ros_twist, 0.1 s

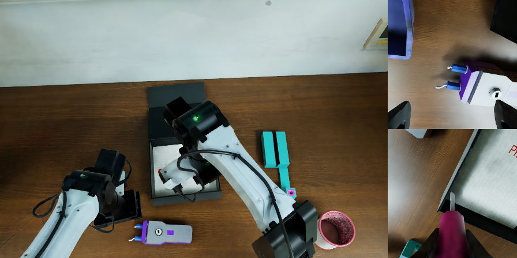R 330 -27 192, -5 -3 -100, 88 48 -5, 21. L 257 175 108, -2 -13 -99, 18 -98 12, 67. Camera 60 -7 941, 47 0 -88, -3 -100 -1

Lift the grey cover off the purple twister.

right_twist: {linear: {x: 0.135, y: -0.190, z: -0.020}, angular: {x: 0.01, y: -0.07, z: -0.53}}
right_gripper: {position: 0.007}
left_twist: {linear: {x: -0.018, y: -0.077, z: 0.011}, angular: {x: 0.08, y: -0.06, z: -1.27}}
left_gripper: {position: 0.066}
